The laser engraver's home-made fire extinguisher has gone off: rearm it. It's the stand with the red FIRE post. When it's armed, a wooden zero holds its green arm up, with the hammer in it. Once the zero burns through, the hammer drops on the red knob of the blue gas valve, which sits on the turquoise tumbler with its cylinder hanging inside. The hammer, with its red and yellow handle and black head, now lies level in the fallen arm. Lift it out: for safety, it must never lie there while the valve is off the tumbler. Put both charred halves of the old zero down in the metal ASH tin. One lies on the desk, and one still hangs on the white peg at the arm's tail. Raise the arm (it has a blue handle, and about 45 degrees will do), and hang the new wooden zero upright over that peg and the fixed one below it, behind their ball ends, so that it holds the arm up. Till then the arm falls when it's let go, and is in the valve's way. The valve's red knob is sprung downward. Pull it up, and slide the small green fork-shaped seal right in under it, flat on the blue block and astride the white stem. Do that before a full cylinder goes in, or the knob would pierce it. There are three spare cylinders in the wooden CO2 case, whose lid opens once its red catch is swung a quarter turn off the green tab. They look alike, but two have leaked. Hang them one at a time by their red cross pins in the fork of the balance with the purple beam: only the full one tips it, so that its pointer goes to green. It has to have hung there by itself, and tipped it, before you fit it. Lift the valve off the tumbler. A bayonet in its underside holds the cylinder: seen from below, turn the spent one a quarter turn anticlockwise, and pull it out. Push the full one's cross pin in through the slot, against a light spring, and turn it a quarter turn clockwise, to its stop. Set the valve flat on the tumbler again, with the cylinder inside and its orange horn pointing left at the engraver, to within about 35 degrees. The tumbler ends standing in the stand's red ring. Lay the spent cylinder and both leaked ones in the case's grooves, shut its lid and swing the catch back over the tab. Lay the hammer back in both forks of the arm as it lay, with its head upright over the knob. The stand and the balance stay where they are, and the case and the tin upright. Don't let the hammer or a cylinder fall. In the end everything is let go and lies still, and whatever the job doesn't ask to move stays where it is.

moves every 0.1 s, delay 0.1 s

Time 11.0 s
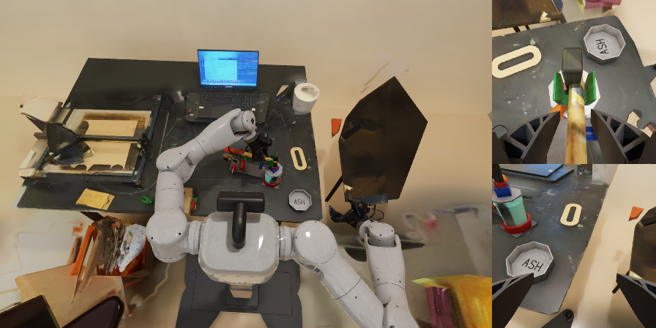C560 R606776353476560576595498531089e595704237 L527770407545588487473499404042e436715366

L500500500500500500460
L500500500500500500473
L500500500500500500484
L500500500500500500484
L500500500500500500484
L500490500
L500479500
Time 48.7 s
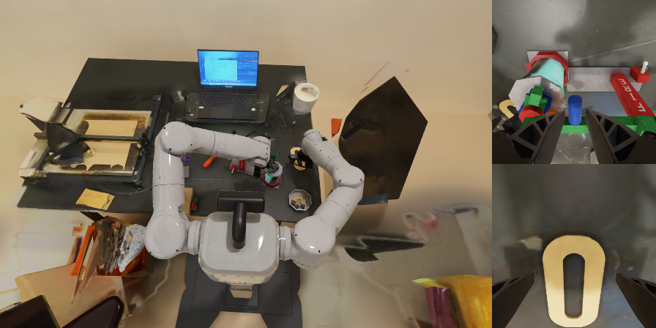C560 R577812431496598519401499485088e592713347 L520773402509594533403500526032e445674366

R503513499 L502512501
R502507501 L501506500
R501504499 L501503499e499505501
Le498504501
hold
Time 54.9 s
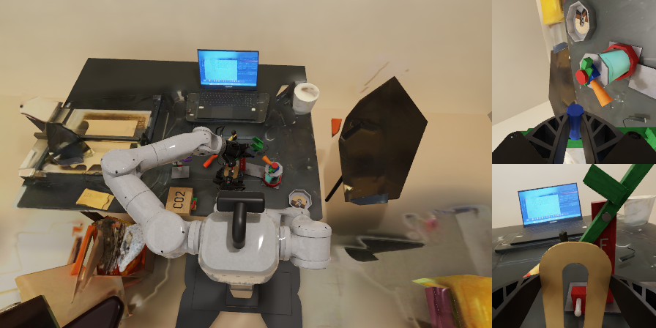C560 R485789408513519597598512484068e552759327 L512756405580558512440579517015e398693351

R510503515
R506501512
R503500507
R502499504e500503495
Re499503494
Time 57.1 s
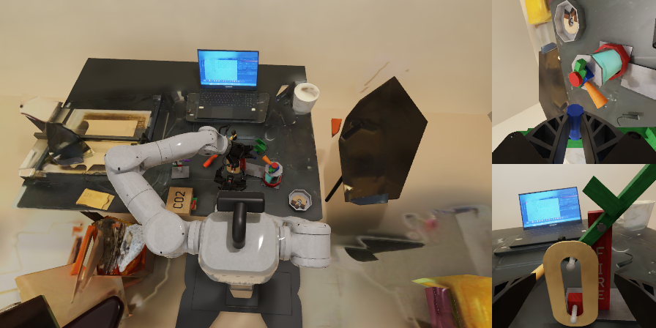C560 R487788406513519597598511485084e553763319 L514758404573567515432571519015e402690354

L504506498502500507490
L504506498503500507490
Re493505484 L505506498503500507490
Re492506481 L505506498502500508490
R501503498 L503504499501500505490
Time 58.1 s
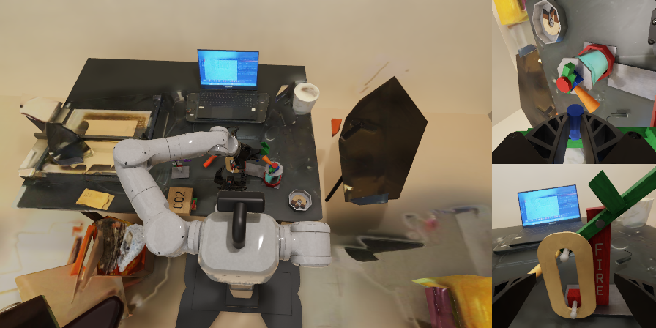C560 R487788406514520597598511484084e550766311 L517762404561577518421558521015e408688358

L500500499500500499514
L500500499500500500513
L500501499500500500510
L499501499
L500501499
L499502499
L493494497
L487487495
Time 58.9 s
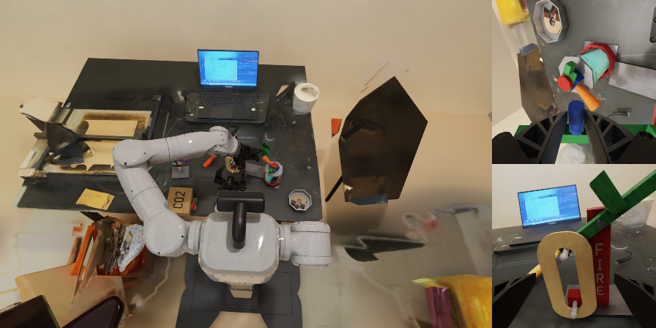C560 R487788406514520597598511484084e550766311 L517761404562576518422559522026e407688357

L482483495496492500500
Re495503489 L480485494491485499500
Re494504486 L481490492488480498500
R501502499 L481494492485476498500
L483497490484474498500e485510489
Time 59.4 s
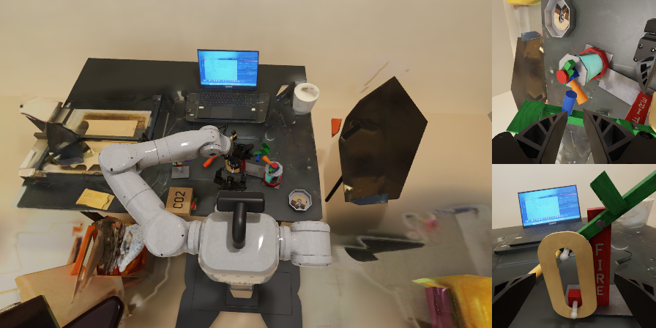C560 R487788405514520597598511484084e549767308 L508754401559577522422562493026e399686351

L483497492484474497500e486512490
L485500488483474496500
Re495502491 L483500490484474498500
R494502499500494500500e503502490 L484499489484475498500
R488505498499489500500 L485498490483474497500
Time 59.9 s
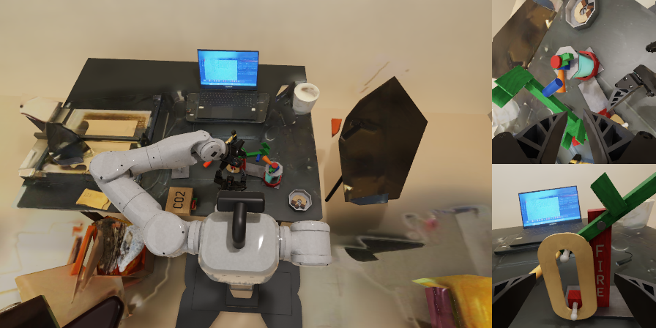C560 R486788406512519597598511486084e549767307 L500753397551581527443556440026e394689346

R484506497500482498500 L485499490483474497500e493512494
R478506496501477497500 L484499491484474497500e493514494
R475507496501473497500 L484502488483474497500
R472508496501470497500 L484502489484474498500
R473508497501470497500 L484502489485474498500
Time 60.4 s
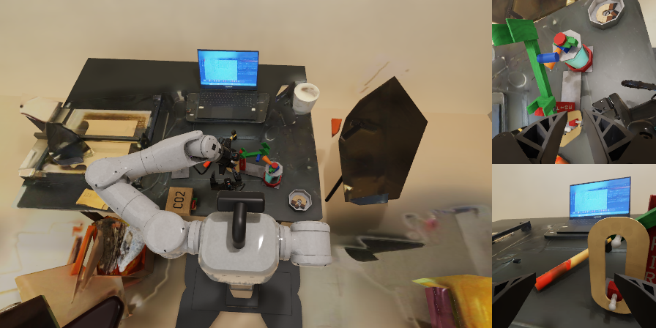C560 R473791403473519594596509526084e561765309 L491751393543586526486535407026e390692343

R473508497501471496500 L484503489485475497500
R473508497501470496500 L484506489486477498500
R474510497501470496500 L480505493488477500500
R476510499502471497500 L480504494490478500500
R474510498501471497500 L481505493491479500500
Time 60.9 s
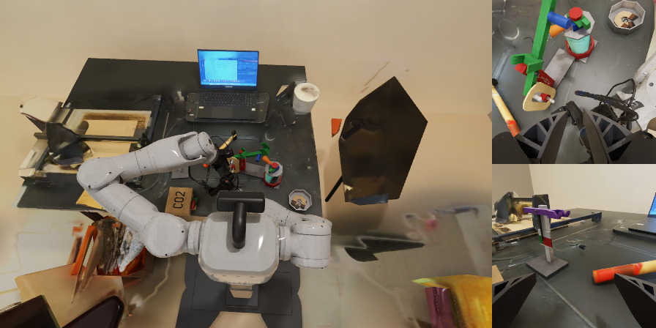C560 R456795399426520565566504575084e570759321 L483754388536591522531510405026e388686339

R476510499501473496500e490482537 L480511490491480500500
R475507500501475497500e483482537 L479514489491480501500
R481507500501480497500 L474525486491478502500e493496488
R485505501501485498500 L470533483491477503500e492497487
R489504501501488499500 L463540481491475504500
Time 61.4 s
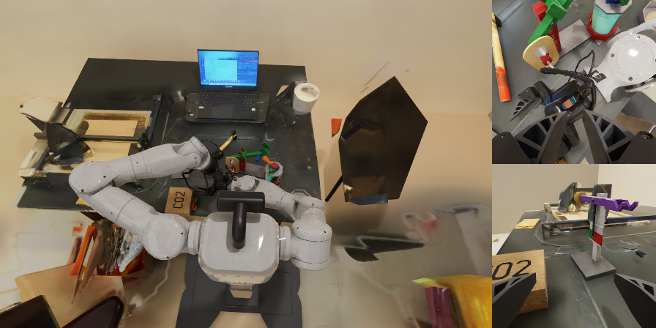C560 R444799396406523526527501596084e564751336 L471762383527594520566497425026e385684334

R490503502501490499500 L461544480492474505500
R495503502500495499500 L459548476491473505500
R499501503 L460548475490473505500
R501501501 L462547475490474505500
L463545477491476505500
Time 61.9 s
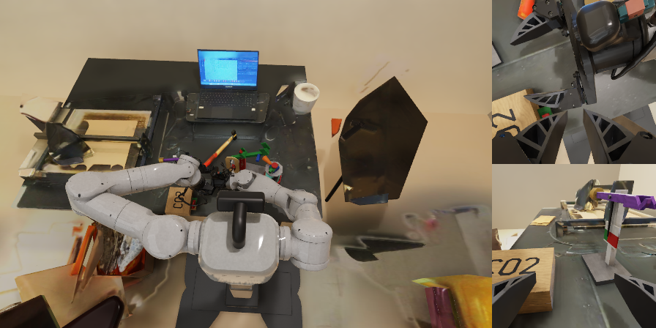C560 R441800395404524515515500599084e558749340 L452784374510598516594496466026e381689327

L469537480493480504500
L475530483494484503500e496513493
L483522487495489502500e497511495
L487518489496491501500
L494509493498495500500
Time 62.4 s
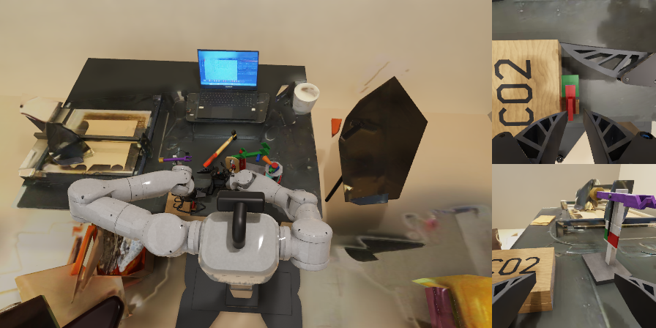C560 R441800395404524515515500599084e558749340 L439799366500600509600500495026e379694325

L498504496
L501501497
L501501497
L501501498
L501501498
L501501497
L500501498
L500501498
L501501497
L501501497
L501501498
L501501498
R494503501 L501508497499501500489
R488507502 L501516497499502500489
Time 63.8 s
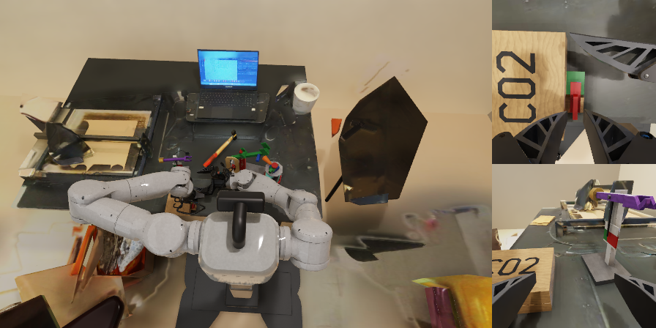C560 R441800396404524515516500599084e557749340 L438801366500600508600500498024e379695325

R483510500 L500517497499502500494
R483512499 L500514496
R490512498 L501511497
R495511497 L501510497
R499508498 L501506497
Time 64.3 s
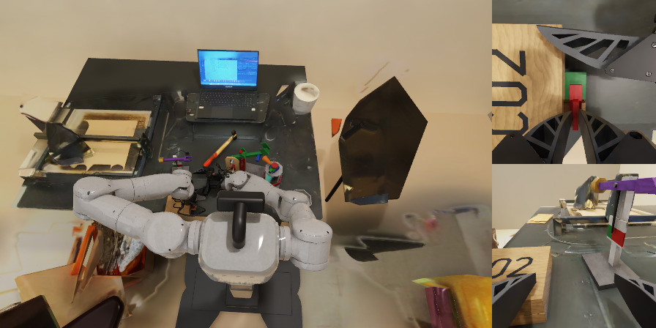C560 R435805397404524516516500599084e549750341 L438807366500600508600500497016e381696328

R499504497 L500503497
R499501498 L501502498
R499501498 L501502498
R499501497 L501501497
R499501498 L501501498
R499501498 L501501498
R499501498 L501501498
R499501498 L501501498
R499501498 L501501498
R499501498 L501501498
R500501498
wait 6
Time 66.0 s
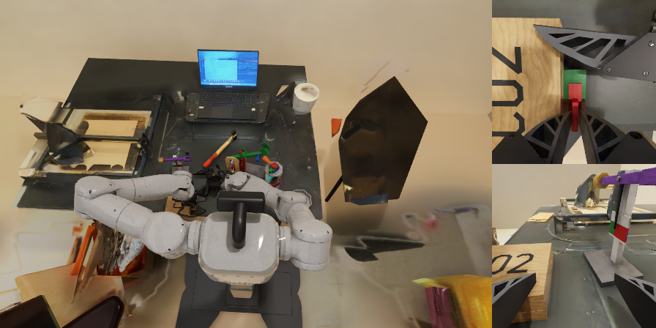C560 R435806396404524515516500599084e548750340 L438808365500600507600500496016e381697328

L500500500500500500484
L500500500500500500484
L500500500500500500495
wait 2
L500500500500506500496
L500500500500512500496
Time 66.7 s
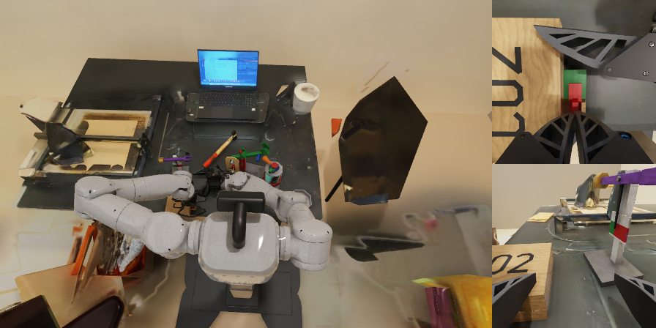C560 R435806396404524515515500599084e548750340 L438808365501600507600500494006e381697328

L500500500500520500496
L500499500500527500496
L500499500500529500496
L500500500500528500496
L500500500500526500496
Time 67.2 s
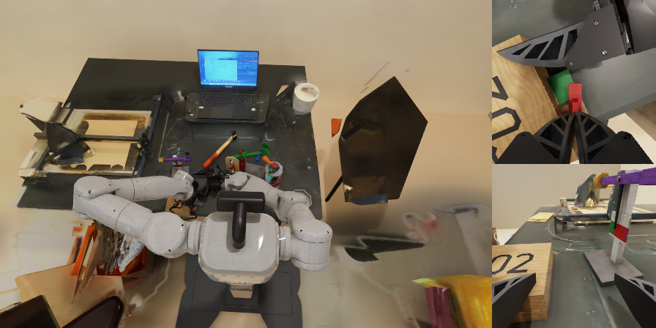C560 R435806396404524515515500599084e548750340 L438808365503600506587501452006e381696328

L499500500499524499496e498501497
L499499500499522499496e499499498
L499500500500520500496
L499500501500520500496
L499499501500520500496
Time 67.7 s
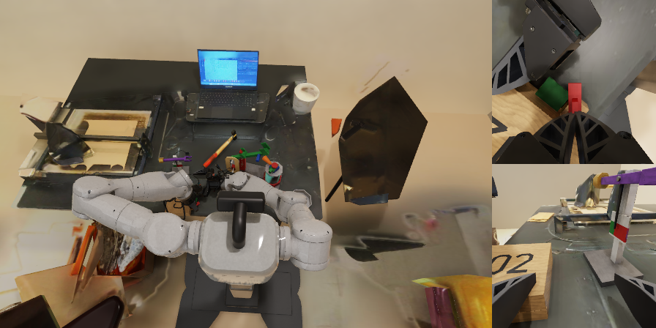C560 R435806396404524515515500599084e548750340 L438808365506600504559500419006e381695328

L499499500500519501496
L499500500500519501496
L500500501500521500496
L499500501500522500496
L499500500500521500496
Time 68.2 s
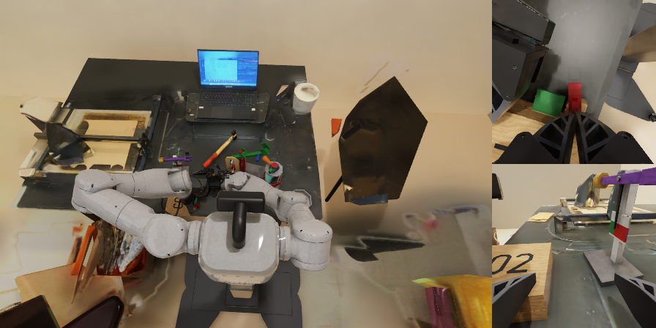C560 R435806396404524515515500599085e548750340 L438808365507600501524500403006e383690332

L499499501500520500496
L500499501500515500496
L500500501500509501496
L500500500500504501496
hold
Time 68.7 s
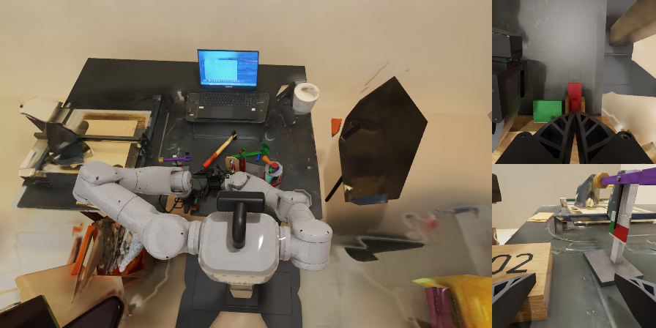C560 R435806396404524515516500599085e548750340 L438808365507600499497500400006e386686336

hold
hold
L499500500500500500514
L499500500500500500511
L500500500500500500507
L500499501
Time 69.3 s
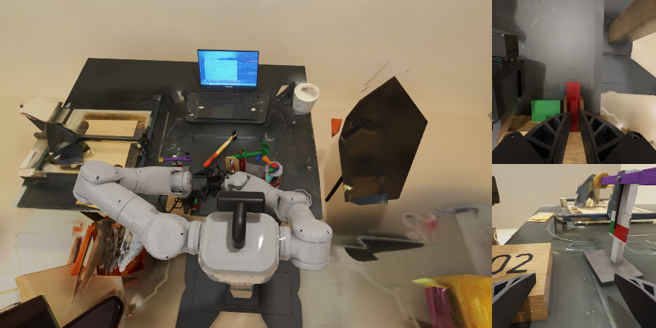C560 R435806396404524515516500599085e549750340 L438809365506600499497499400016e386685335

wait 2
R504498498 L500489502
R509495496 L500479502
R519497490 L490474507501500495500
R525499485 L480474509500501491500e475501453
R522505483500498499500 L471475514501500489500
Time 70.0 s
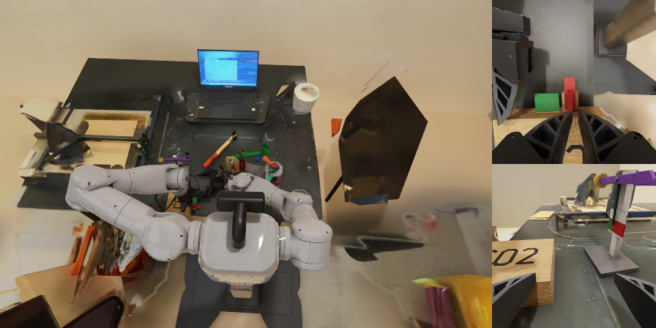C560 R441806394404525515516500599085e555751339 L435801364511599497494497400016e382685327

R515507484500497498500 L469477517501501487500
R504511484499495495500 L466477518501500487500
R497517484499494492500 L465476521501499487500e493569446
R488510490500495495500 L462475523502498484500
R483503496500497498500 L447476521501500487500
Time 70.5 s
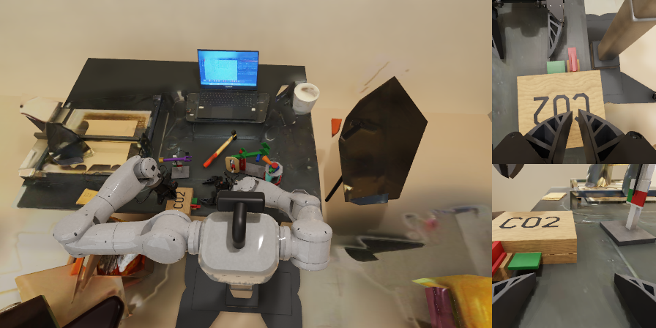C560 R446814386407535509510500600085e561751338 L418789368532595494487498401016e375703301

R482498499 L444480518499499490500e498479511
R484496500 L441479519499499493500e498461524
R490490501 L446484514499500496500
R494484501 L455489510498500497500
R493468501501501501500 L469493507
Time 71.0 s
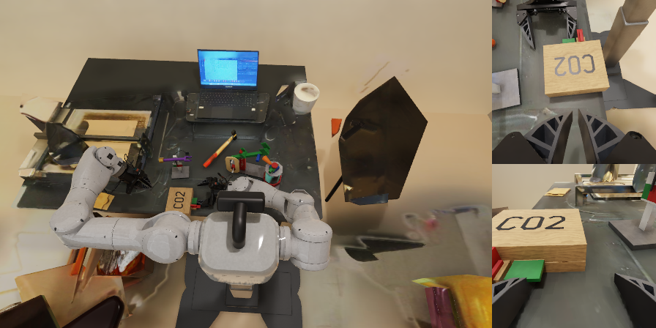C560 R441815385407537507508500600085e556751339 L392779376548587494485501401016e375696306

R492455502501503501500 L478496504498500500500
R484446502501504502500 L490499501
R478446502500505502500 L495501500
R470449501500505500500
R465452501500506498500e484491513
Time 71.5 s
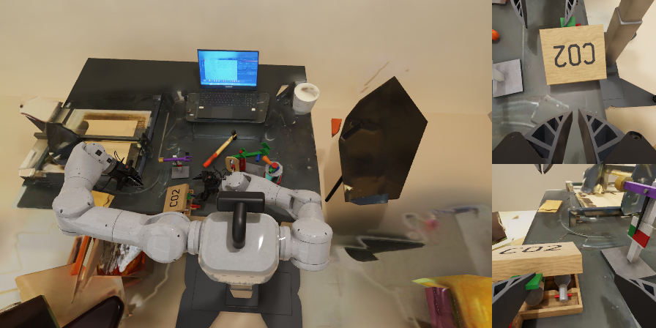C560 R436797386410540515516501599085e560748341 L384777377549587492485499401016e376690314

R456457499500505499500e472492514 Le502492503
R452464498500505498500 Le502490504
R449475499499505497500 L499498502
R447479501499505498500 L500497503
R453489501499505499500 L500499501
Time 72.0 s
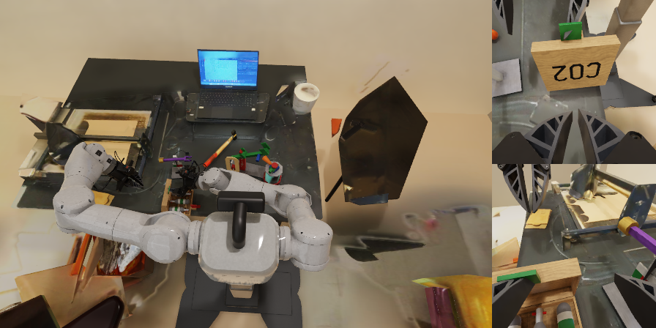C560 R415783386416547525528500596085e545745345 L384777377549587492485499401016e377687315

R459494500499505499500
R472499500499503499500 Le502492504
R480498498499501500500 Le503490505
R499493496 L499498502
R512485491 L500498502
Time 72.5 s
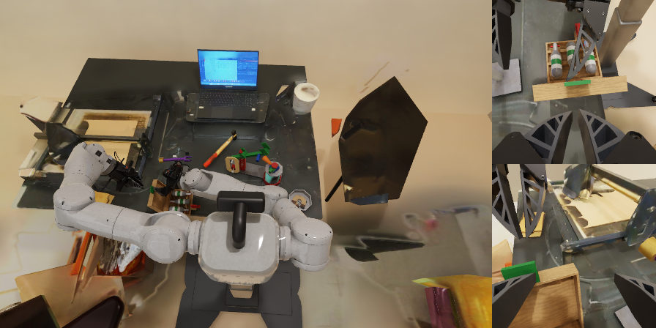C560 R402783386419551530534499594085e530743343 L384777377549587492485499401016e377685316

R528489488499499500500
R538496487498499498500
R549508486498498496500 Le503491505
R554514485497497495500e551500501 Le504489506
R557520485497497493500e551495500
